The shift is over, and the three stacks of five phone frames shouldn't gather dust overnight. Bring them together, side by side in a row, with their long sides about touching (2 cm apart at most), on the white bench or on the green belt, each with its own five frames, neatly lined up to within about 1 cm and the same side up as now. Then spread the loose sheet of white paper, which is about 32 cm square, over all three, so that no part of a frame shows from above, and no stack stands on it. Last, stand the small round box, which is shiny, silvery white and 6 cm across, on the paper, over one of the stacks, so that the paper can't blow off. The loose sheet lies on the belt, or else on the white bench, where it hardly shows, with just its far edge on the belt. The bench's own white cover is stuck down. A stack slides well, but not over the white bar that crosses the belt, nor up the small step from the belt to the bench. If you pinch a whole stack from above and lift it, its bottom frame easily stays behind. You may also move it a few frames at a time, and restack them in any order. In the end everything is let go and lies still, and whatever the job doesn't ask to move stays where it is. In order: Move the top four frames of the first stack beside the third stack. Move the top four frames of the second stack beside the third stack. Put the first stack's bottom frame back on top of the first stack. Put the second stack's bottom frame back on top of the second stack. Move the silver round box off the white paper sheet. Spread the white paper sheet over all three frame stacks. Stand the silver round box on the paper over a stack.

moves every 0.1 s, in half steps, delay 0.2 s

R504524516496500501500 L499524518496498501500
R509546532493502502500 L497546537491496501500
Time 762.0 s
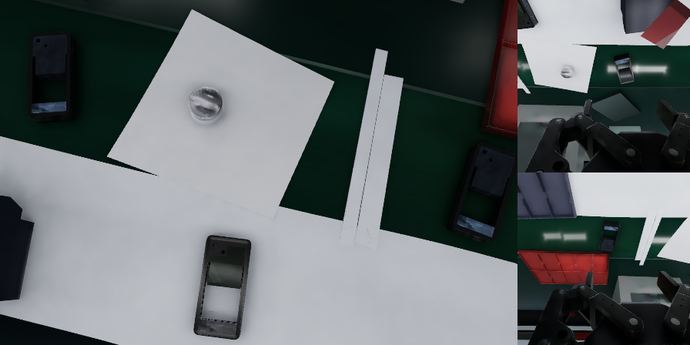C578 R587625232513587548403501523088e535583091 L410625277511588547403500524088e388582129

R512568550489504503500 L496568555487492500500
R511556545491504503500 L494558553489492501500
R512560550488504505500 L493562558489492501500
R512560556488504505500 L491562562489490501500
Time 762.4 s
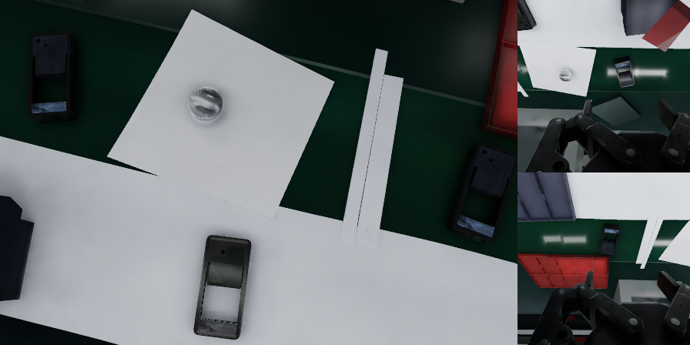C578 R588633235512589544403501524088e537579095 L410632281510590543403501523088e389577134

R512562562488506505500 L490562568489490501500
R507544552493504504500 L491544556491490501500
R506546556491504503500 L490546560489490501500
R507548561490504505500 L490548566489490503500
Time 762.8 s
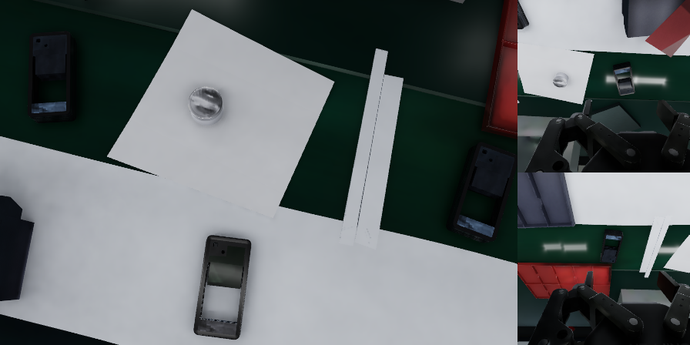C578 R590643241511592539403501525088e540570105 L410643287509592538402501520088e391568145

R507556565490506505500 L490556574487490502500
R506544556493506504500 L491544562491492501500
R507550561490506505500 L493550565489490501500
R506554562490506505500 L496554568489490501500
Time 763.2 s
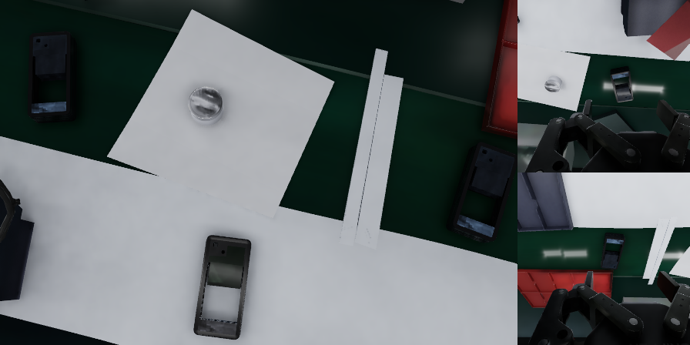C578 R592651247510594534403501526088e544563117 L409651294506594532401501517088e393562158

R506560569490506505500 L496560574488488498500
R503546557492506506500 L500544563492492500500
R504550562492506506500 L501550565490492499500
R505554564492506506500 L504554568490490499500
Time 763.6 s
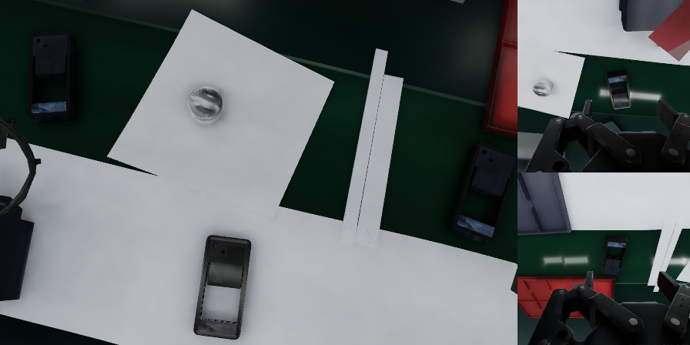C578 R593660253509595528404502527088e548558130 L407660301504596527401500513088e396557172

R505562571491506508500 L504562575489488496500
R501548559494506506500 L504546562492490498500
R502554563491506508500 L502552568490490497500
R503556566491506508500 L504556570490490499500
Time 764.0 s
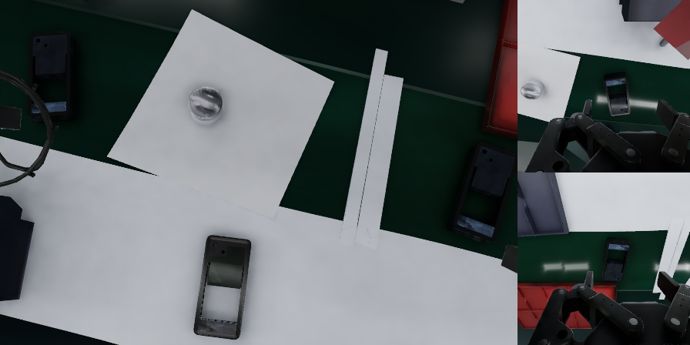C578 R595669259508597523404502528088e552556144 L407669308503598521400501510088e399556187

R505564571491508508500 L504564576490490499500
R505550560494506506500 L503548564492492500500
R506556562494506506500 L503554566492492500500
R505560564492508506500 L502558570490490499500
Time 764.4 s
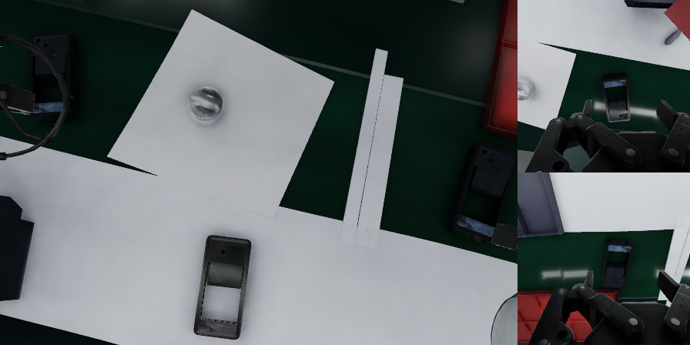C578 R596677265507598517404501529088e556556157 L406677315502599515400501507088e402557201

R505566571492508506500 L502564576490490499500
R503550559494506505500 L502550561492492500500
R503556564494506506500 L502554563490492499500
R503560566492508506500 L501558565488492498500
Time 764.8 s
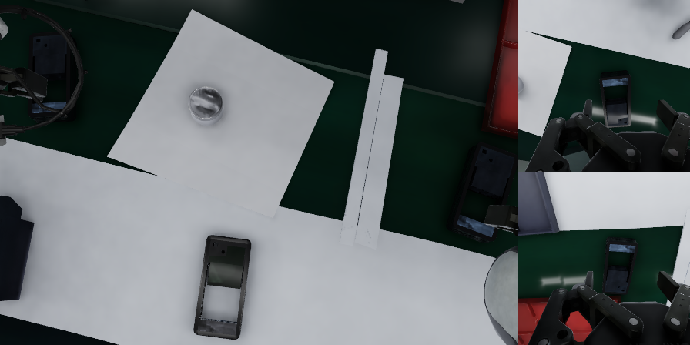C578 R598686271505599512405502530088e559559171 L406686323501599511400500503088e405561214

R504566570491508508500 L500562569486490498500
R501552557492506506500 L499548556490492499500
R501556557491506508500 L498554560489492501500
R500554554491508508500 L496552560489492501500
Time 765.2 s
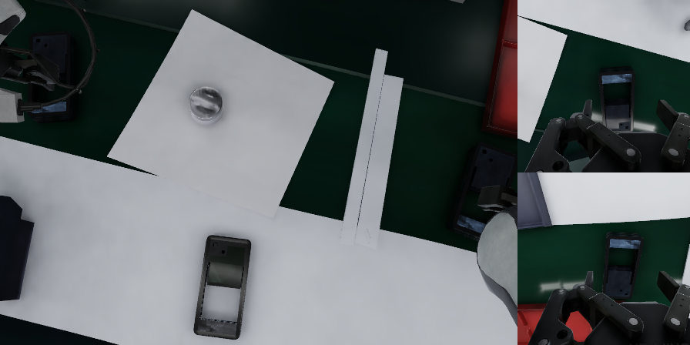C578 R600695278504600508405502531088e562563183 L406695330500600505400500500088e408566226

R500552554491508508500 L497550558488490498500
R499548552492508506500 L496546555490490499500
R498534541494506506500 L495532544492492498500
R494528534496506505500 L498528535494494498500
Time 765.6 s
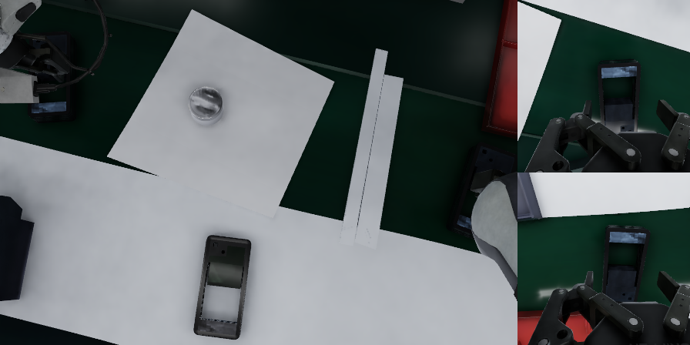C578 R601703284503600503405502532088e564569192 L406703336499600500400499498088e410573236

R494524527496506505500 L498524527495494496500
R492520520498506506500 L500520521497494497500
R492518519498506506500 L500518519497494497500
R490516518498506506500 L503516518497494497500
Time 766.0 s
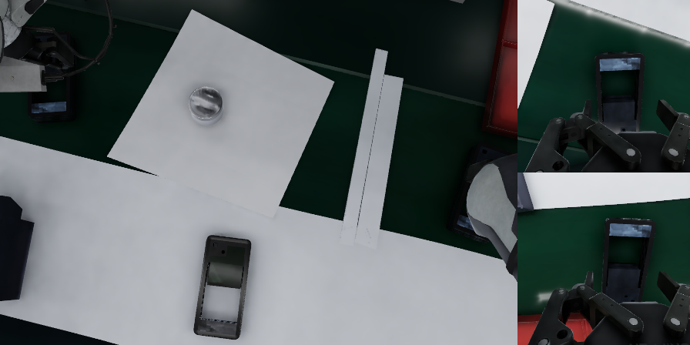C578 R602708287503600501405502532088e565573198 L405708339498600498400498497088e411577241

R492516519498506506500 L503514518497494497500
R492516519498506506500 L503514518497494497500
R492516519498506506500 L503514518497494495500
R491512516499506504500 L504510514497494495500
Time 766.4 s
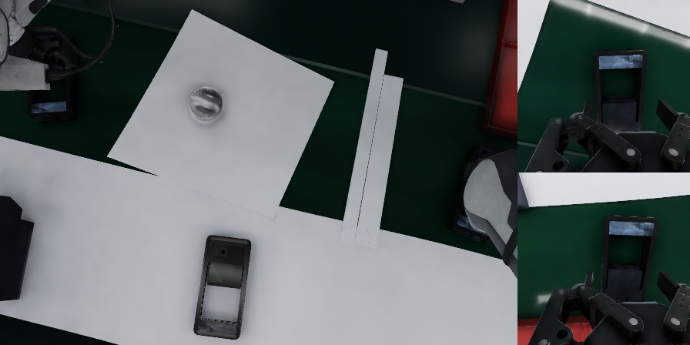C578 R602711288502600500406502533088e566574200 L405711341498600497400498497088e411580244

R491506514501506504500 L505506512499494496500
R490502512501506504500 L505500510
R491498510501506504500 L505496510
R491496510501506504500 L505496510
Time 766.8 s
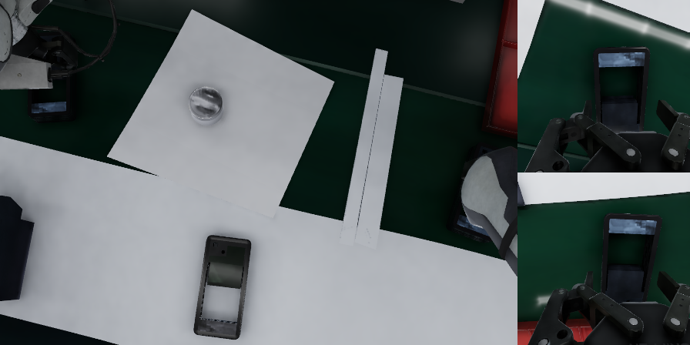C578 R602713288502600500406502533088e566576202 L405713341498600496400498496088e411581245

R491496510501506504500 L506496508
R493498508 L504496507
R494498506 L501498504
R497500503 L501500502
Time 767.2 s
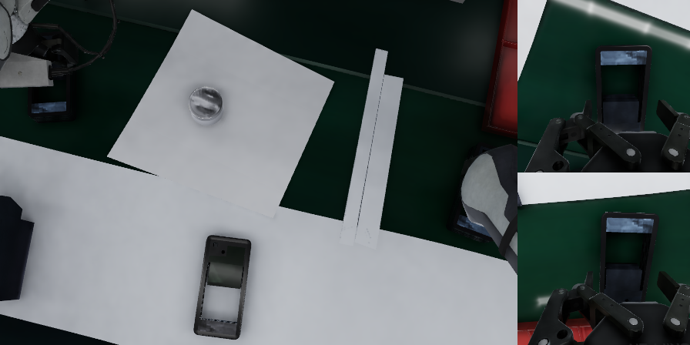C578 R601712289501600500406501534088e566576202 L405712342499600497400499494088e411581245

hold
hold
hold
hold
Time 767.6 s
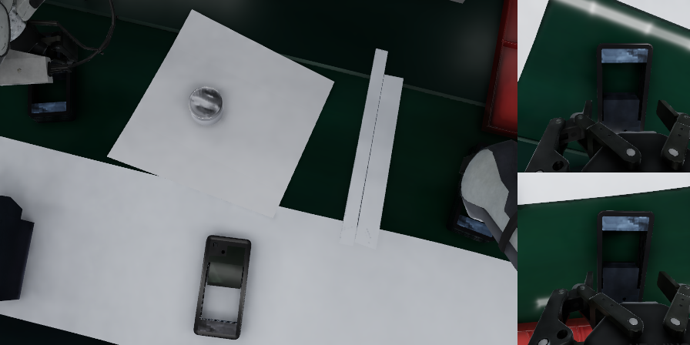C578 R601712290500600500406500535088e566576202 L405712343500600496400500494088e411582246

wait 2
R501508502 L498508508
R502518507 L495516515500498500500
R502526507 L495526515
R502534507 L495532511
R503536505 L496534507
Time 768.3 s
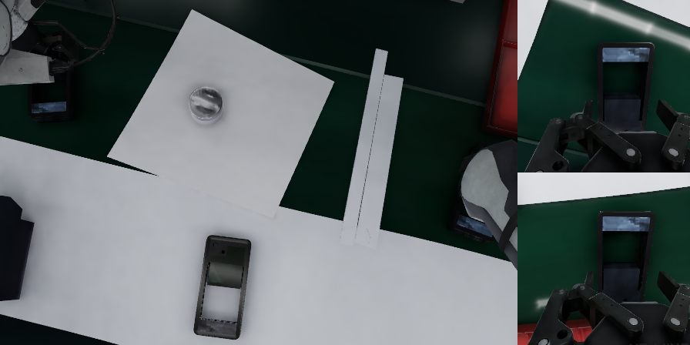C578 R601714290500600499406500535088e566577203 L405713343500600496400500493088e411583247

R503536505 L498534506
R505534506 L500532506
R503530505 L500530506
R504522507 L500522508
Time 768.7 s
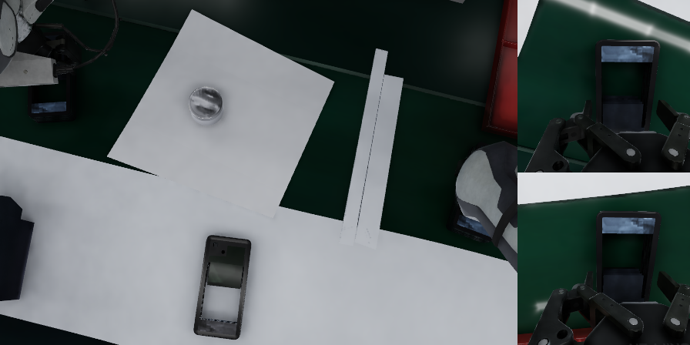C578 R601718289499600498407500536088e567579205 L405718343500600495400500493088e411585249

R502520507 L498518508
R502518507 L498516508
R503518505 L498518508
R503514505 L498514508
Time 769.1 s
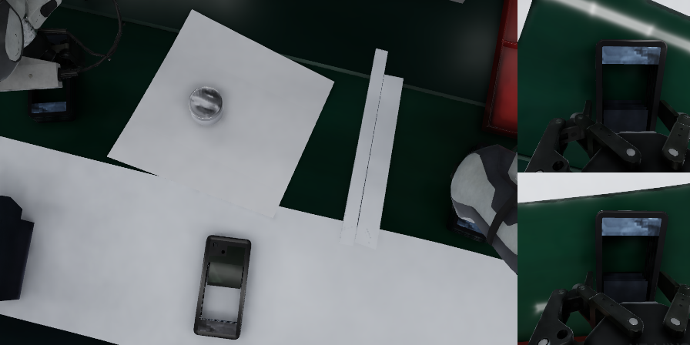C578 R601722289499600498407500536088e567581207 L405721343500600494400500492088e411587250

R503514503 L499516504
R502514501 L498516501
R502512501 L498512501
R502508501 L498508501
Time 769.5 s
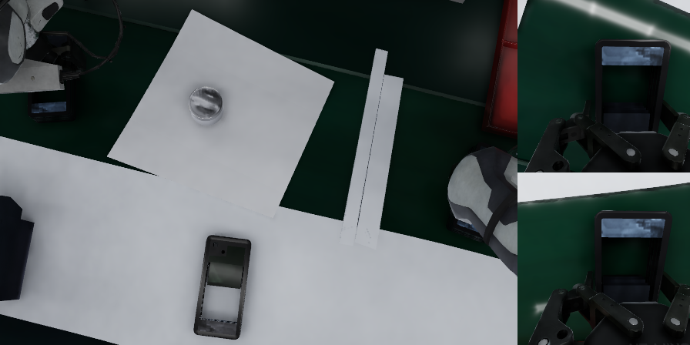C578 R601724289500600498407500536088e568582208 L405723343500600494400500492088e411588251

R502506501 L498506501
hold
hold
L499502496
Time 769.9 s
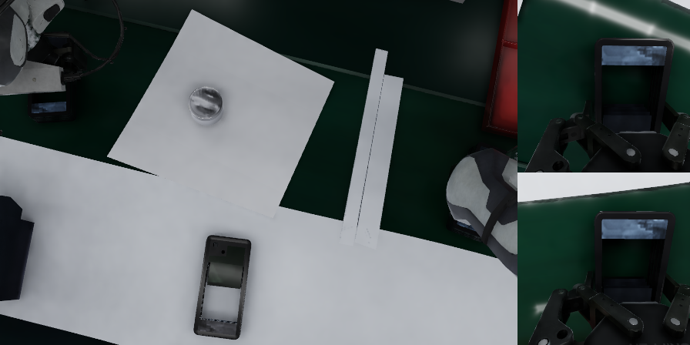C578 R601725289500600498407500536088e568583208 L405724343500600496400500492088e411588251

L500500494
L500500494
R499500496 L500498494
R499498496 L499496496
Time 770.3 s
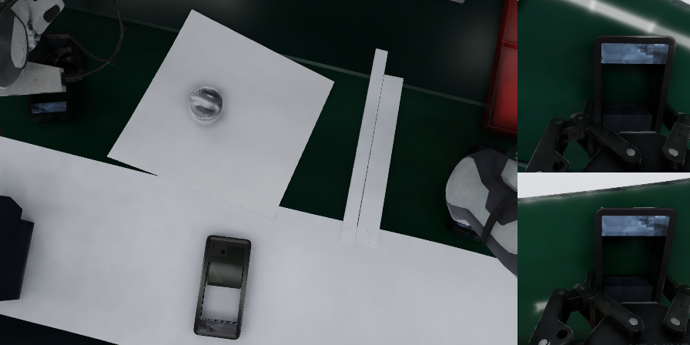C578 R601725290500600500407500536088e568583208 L405725343500600496400500492088e411589252

R499498498 L501494498
R499496498 L501494498
R499496498 L501494498
R499496498 L501494498
